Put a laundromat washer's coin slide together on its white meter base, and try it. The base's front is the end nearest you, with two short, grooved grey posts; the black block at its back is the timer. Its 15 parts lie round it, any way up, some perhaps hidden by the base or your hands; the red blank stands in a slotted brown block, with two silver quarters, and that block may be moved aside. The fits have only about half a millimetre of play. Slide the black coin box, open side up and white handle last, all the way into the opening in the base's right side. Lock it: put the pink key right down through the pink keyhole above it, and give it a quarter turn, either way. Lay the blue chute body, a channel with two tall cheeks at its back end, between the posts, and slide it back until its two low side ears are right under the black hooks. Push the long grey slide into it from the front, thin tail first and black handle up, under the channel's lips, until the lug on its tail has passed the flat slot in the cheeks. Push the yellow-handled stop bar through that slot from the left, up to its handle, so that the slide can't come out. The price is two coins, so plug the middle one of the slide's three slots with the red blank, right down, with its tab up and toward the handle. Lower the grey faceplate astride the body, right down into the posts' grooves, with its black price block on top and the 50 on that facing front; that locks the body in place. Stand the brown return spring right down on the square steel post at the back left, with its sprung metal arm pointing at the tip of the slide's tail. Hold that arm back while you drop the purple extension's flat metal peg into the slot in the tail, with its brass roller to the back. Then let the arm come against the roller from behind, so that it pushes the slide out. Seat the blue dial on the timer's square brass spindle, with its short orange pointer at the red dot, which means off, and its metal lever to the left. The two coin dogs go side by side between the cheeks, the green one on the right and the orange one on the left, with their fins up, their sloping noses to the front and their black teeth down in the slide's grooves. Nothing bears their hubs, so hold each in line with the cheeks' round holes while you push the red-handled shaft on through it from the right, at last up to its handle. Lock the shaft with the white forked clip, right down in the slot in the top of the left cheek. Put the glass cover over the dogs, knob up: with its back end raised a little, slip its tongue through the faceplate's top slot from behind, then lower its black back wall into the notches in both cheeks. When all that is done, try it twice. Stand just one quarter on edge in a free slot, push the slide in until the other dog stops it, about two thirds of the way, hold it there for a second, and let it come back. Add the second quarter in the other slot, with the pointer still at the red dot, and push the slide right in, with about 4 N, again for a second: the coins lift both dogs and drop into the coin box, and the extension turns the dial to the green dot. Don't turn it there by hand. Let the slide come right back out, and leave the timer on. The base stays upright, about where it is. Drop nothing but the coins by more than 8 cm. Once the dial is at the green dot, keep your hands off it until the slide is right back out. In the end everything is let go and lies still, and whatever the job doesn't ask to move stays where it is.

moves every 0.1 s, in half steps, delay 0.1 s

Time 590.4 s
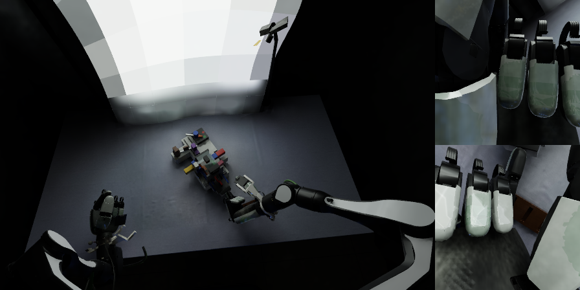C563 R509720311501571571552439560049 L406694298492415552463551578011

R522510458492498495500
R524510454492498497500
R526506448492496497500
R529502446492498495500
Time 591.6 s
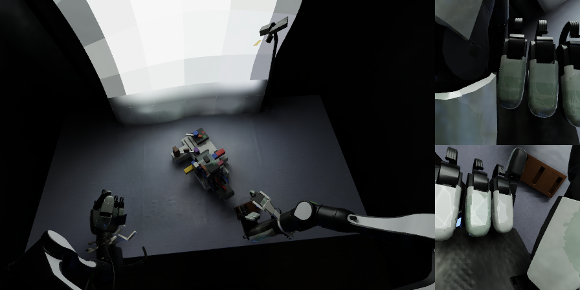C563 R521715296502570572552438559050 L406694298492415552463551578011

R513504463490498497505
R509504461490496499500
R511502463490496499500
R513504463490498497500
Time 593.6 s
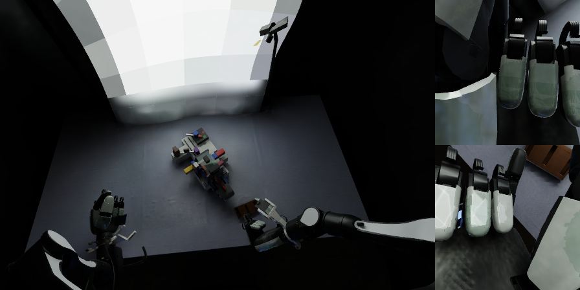C563 R523715290502573569550440562051 L406694298492415552463551578011

hold
hold
hold
hold
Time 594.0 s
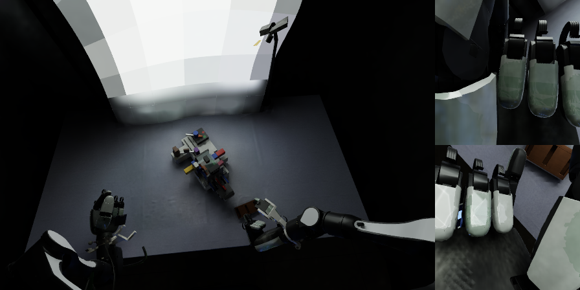C563 R523715290502573569550440562051 L406694298492415552463551578011

hold
hold
hold
hold
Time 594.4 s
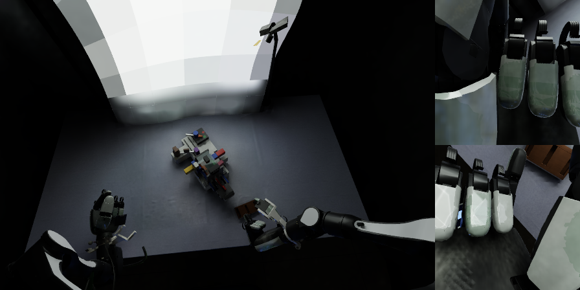C563 R523715290502573569550440562051 L406694298492415552463551578011

done
